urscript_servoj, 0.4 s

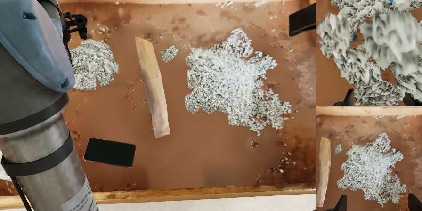R joints -71 -54 -112 -77 81 15, 380 -307 433, 49 0 -87, 1 -100 1, 88. L joints -77 -125 -95 -50 90 87, 657 264 13, 0 1 -100, -97 -26 0, 73. Camera 67 6 767, 46 -6 -89, -7 -100 3
servoj([-1.2430, -0.9394, -1.9513, -1.3375, 1.4130, 0.2644]) # right
rq_move(0) # right
servoj([-1.3435, -2.1731, -1.6597, -0.8770, 1.5756, 1.5249]) # left
rq_move(44) # left

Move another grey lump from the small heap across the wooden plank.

servoj([-1.3493, -2.1797, -1.6552, -0.8757, 1.5755, 1.5192]) # left
rq_move(45) # left
